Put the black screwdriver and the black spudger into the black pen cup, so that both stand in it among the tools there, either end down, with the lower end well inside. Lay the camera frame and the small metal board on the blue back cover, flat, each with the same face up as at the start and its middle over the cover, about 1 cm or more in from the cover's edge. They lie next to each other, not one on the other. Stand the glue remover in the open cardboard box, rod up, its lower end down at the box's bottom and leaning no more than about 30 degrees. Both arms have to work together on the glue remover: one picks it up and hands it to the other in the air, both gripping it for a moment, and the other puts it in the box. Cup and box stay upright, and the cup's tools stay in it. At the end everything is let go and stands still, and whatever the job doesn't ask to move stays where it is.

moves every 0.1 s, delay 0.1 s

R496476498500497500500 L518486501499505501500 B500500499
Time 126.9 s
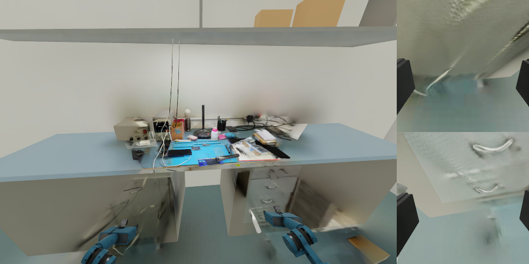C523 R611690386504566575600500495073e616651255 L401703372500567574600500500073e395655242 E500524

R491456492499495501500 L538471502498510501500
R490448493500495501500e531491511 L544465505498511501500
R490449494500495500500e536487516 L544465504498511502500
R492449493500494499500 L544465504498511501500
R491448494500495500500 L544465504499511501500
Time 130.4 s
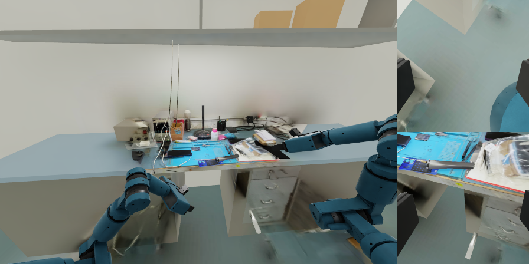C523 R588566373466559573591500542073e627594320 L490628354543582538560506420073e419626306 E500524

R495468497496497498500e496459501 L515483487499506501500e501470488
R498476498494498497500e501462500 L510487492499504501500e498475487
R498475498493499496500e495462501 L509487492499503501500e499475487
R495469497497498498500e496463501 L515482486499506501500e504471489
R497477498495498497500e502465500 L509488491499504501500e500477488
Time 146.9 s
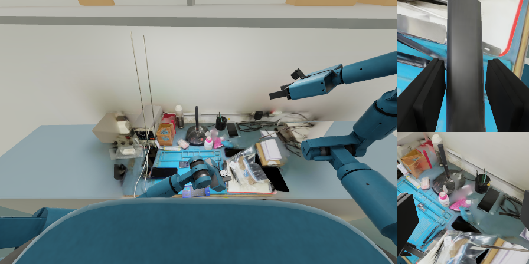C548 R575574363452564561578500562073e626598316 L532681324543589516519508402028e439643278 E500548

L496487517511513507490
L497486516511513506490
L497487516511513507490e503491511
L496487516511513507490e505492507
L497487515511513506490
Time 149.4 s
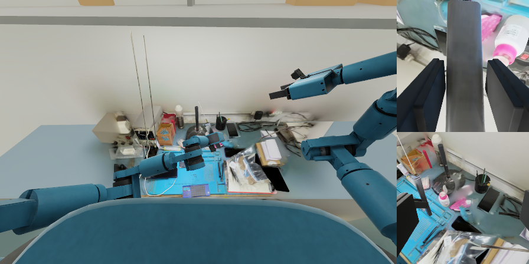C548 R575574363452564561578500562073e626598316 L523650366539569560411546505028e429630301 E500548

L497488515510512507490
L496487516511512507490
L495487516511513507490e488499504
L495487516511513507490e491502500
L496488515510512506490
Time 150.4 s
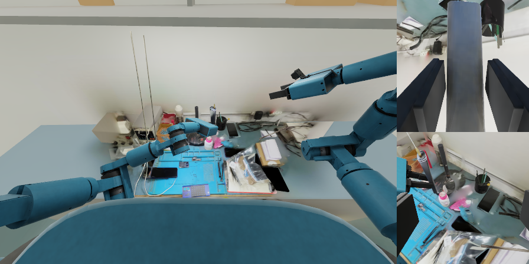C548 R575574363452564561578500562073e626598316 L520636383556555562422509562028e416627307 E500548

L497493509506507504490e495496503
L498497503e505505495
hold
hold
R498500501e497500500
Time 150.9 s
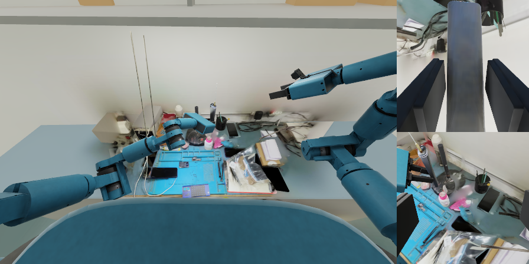C548 R575574363452564561578500562073e626599316 L519634386559553561428500569028e412625309 E500548

R494501504501501501500e498502499
R488503509e502505497
R482507514501501502500e504507495
R477511517502501503500e505511492
R474514518503500503500e506513491
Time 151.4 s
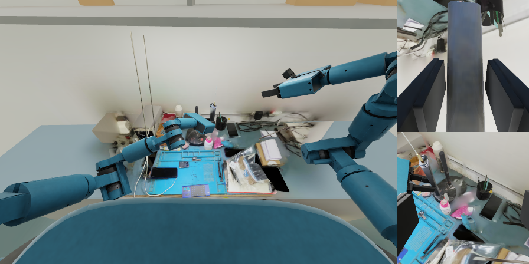C548 R568575368451560563579500561073e627601314 L519634386559553561428500569028e412625309 E500548

R470517519504500504500e506514490
R468521519504500503500e506515489
R466527517503498502500e506514489
R466529514504497503500e507515488
R465531511504497503500e506515487
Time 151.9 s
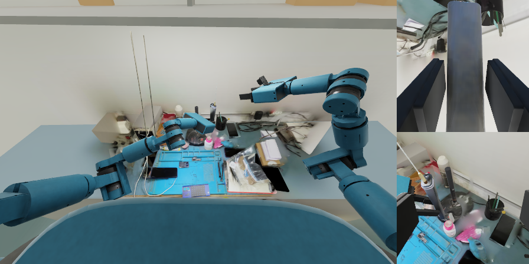C548 R551585378446551566578501563073e630608309 L519634386559553561428500569028e412625309 E500548

R467533506503496502500e505514488
R469533501504495502500e505513488
R471532498503495502500e505512488
R475530496502496501500e503509491
R479524494502496501500e503507492
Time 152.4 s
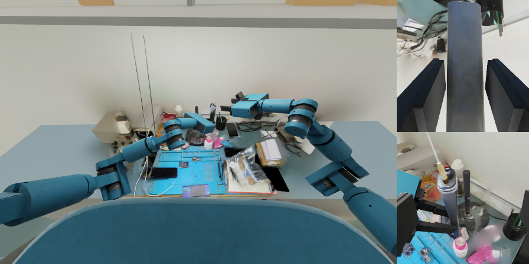C548 R533602380437543565572500569073e632615302 L519634386559553561428500569028e412625309 E500548

R485519494501496501500e502505494
R492511496e501503496
R497504499e500501499
hold
hold
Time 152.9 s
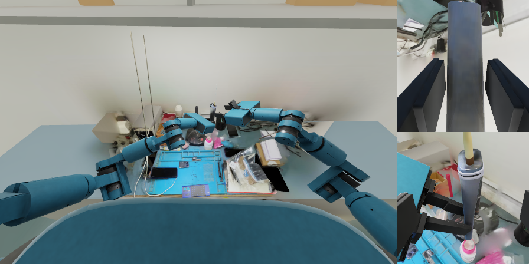C548 R527609378434542563569499572073e632617301 L519634386559553561428500569028e412625309 E500548

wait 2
R489502510e494495507
R470507528e481485519
R468506529e479482520
R485503515e490491510
R497499503
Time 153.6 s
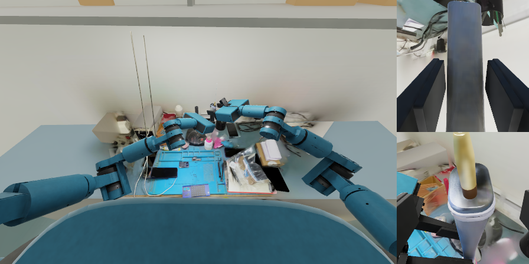C548 R518612388435542563569500572073e627613306 L519634386559553561428500569028e412625309 E500548

hold
hold
hold
R501500501500500500492
R501500502500500500492
R501499502500500500483
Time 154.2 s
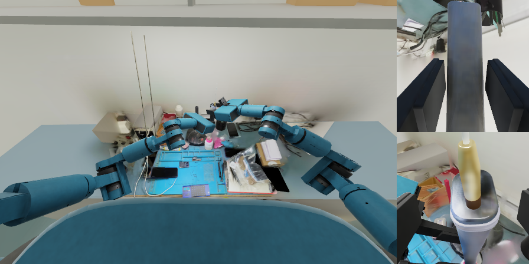C548 R518612388435542563569500572068e627613306 L519634386559553561428500569028e412625309 E500548

R501499501500500500483
R501500500500500500483
R500500500500500500483
R500500500500500500483
R500499500500500500483e503496501
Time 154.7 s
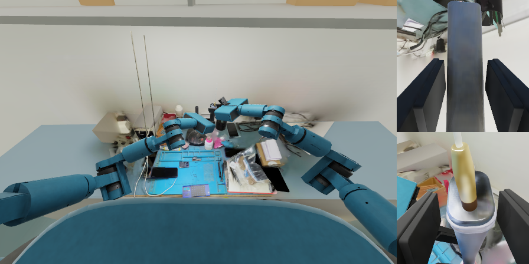C548 R518612388434542563569500572037e627612306 L519634386559553561428500569028e412625309 E500548

R500499500500500500483e503496501
R501500500500500500483
R500500500500500500485
R500500500500500500492
R500499500500500500492
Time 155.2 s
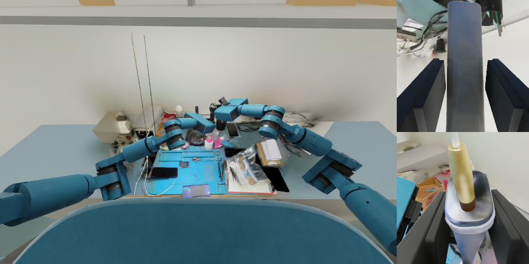C548 R518612389435542563569500572024e627612307 L519634386559553561428500569028e412625309 E500548

R500499500500500500492
hold
hold
hold
L500500500500500500540
L499500500500500500540
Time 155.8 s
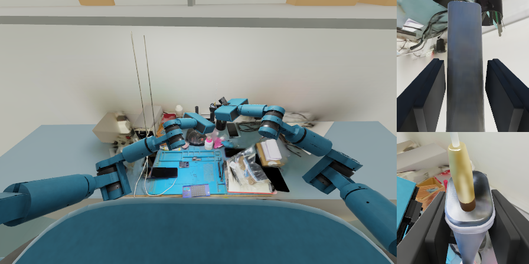C548 R518612389435542563569500572024e627612307 L519634386559553561428500569033e412625309 E500548

L499500500500500500533
L500500500500500500518
hold
hold
hold
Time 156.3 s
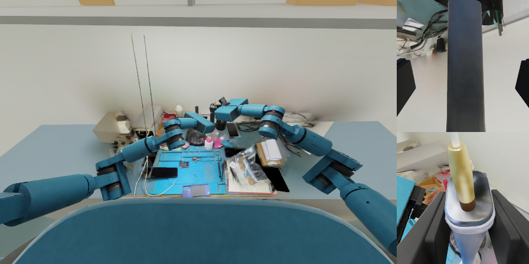C548 R518612389435542563569500572024e627612307 L519634386559553561428500569072e412625309 E500548

hold
L492492492
L485485484
L491491490e500508493
L498498498e506507493
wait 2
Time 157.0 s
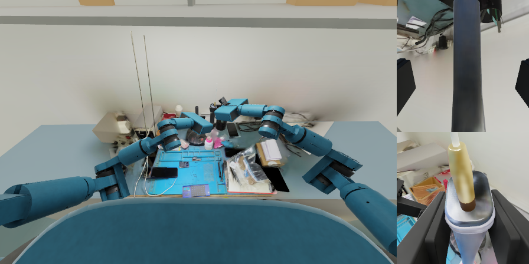C548 R518612389435542563569500572024e627612307 L516630382560552561428500570072e411627308 E500548

L499502498499499501500e501500500
L495509493495499502500e502499500
L491518486490498504500e501499500
L486525478487498507500e501499500
L481529470484498508500e501499500
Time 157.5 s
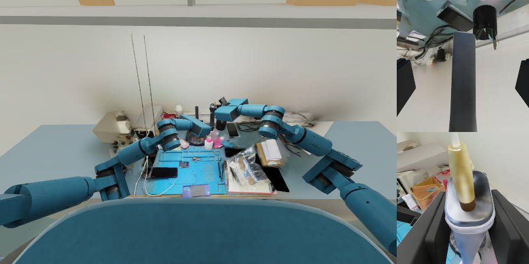C548 R518612389435542563569500572024e627612307 L512636378554562557426503567072e411627307 E500548

L477531462482498510500e501499500
L473531455481499513500e502499500
L468528450480500514500e502499500
L464523448481501515500e501499500
L462518448483503516500e501499500
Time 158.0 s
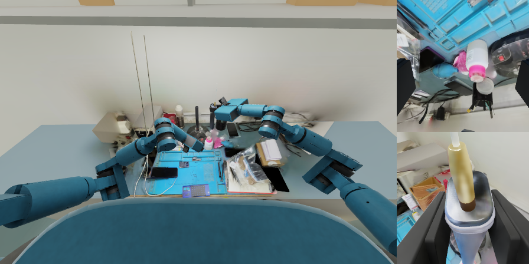C548 R518612389435542563569500572024e627612307 L496653354534589530423508563072e412627307 E500548

L460512450484504516500e501499500
L460506456487504516500e501499500
L463502463490504514500e501499500
L469499471492504511500e501499500
L476498481494503509500e501499500
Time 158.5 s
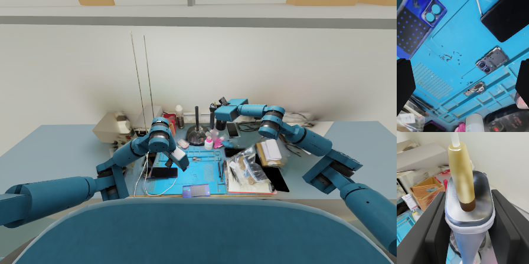C548 R518612389435542563569500572024e627612307 L473658328505600503427502568072e413627308 E500548

L487498490497502505500e501499501
L496498496e500499500
hold
hold
hold
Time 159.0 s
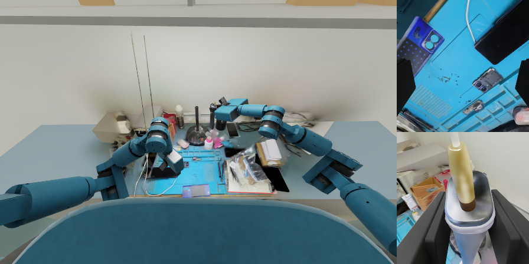C548 R518612389435542563569500572024e626612307 L469658326500600500428500569072e412627307 E500548

hold
B500504503
B499509506
B498514508
B498517509
B497518510
B497518510
B497519510
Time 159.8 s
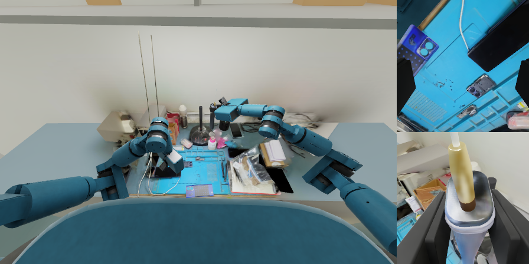C548 R515609391435542563570500572024e624609308 L466654328500600500428500570072e410624310 E500548

B497519510
B497519510
B497519511
B497518511
B497518511
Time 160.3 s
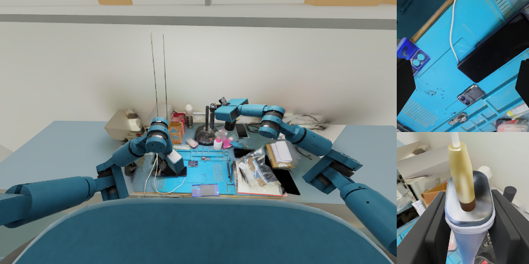C547 R517607387435542563569500572024e626607304 L468653324500600500428500569072e411622306 E500548

B496518511
B496518510
B496519510
B497519510
B497519510
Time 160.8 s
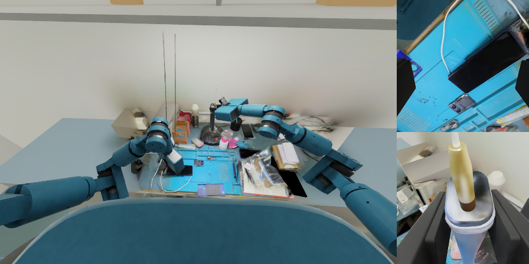C547 R517608392435542563570500572024e626608309 L468653329500600500428500570072e411623311 E500548

B497519511
B497518511
B497518511
B497518510
B497518510
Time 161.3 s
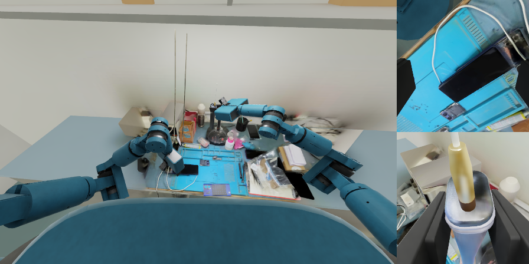C547 R517611390434542562569500573024e627611309 L469656327500600500427500569072e413626309 E500548

B497519510
B497514507
B498509505
hold
hold
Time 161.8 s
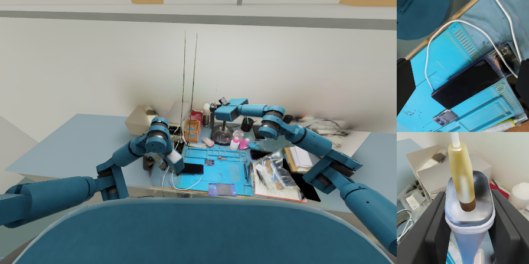C548 R518610392435542563570500572024e627610310 L469656329500600500428500569072e413625311 E500548

hold
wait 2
R498501503e497499501
R492503511e489499504
R485507520499502499490e479497508
R477510527498503499490e469495511
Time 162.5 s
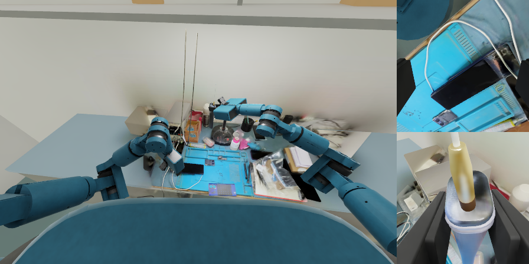C548 R517611396436542564570500571024e624609311 L470656329500600500428500570072e413625311 E500548

R471511531498503500490e462494512
R468513531498503499490e457493511
R466515530498503498490e453491510
R466514528498503498490e453490508
R469513523498503498490e455489505
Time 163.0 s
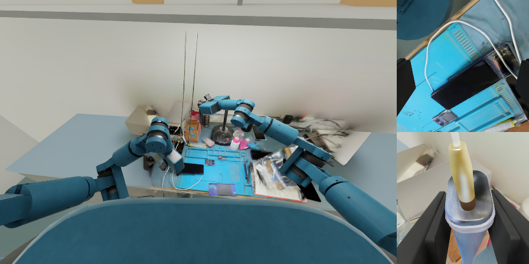C548 R502619413441546566575501566024e603606317 L470656329500600500428500570072e413625311 E500548

R472511518499503498490e460489502
R476509513499502498490e466490501
R482507509499501498490e473492500
R490503505e484495499
R496501501e495499499
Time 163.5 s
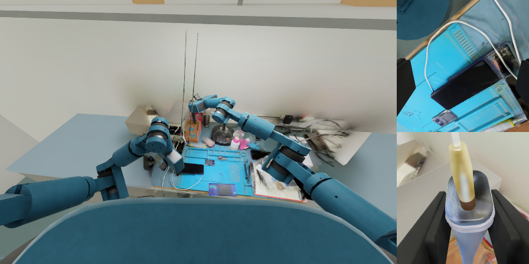C548 R490625422445550567577500563024e585601318 L470656329500600500428500570072e413625311 E500548

hold
hold
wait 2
R499509500e498503498
R496533502e493509494
R496557503e488514490
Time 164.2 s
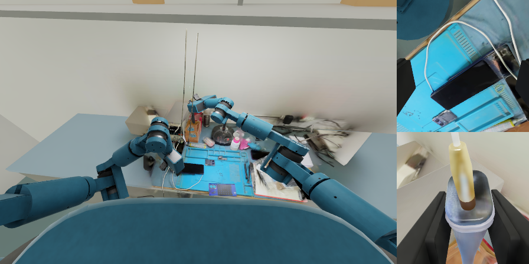C548 R489627423445549568577500563024e583602318 L470656329500600500428500570072e413625311 E500548

R499566501e486516487
R503560499e488515487
R502538498e492509491
R501515498e497503496
R500502499
